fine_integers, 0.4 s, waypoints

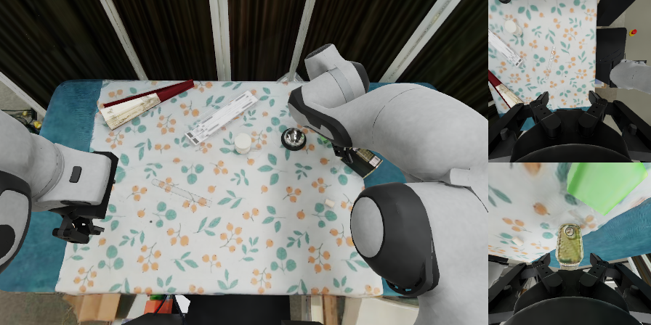R 583 -357 80, -46 -53 -71, 75 -66 0, 85. L 336 245 312, 1 -2 -100, -100 1 -1, 85. Camera 230 -17 820, 37 0 -93, 4 -100 1
58326,-35720,7977,24047,10960,-9950,8472,33556,24491,31230,22055,-22257,412,8495

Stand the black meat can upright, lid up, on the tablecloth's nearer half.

58398,-35730,7782,24046,10941,-9956,4463,33553,24491,31227,22055,-22257,411,8495
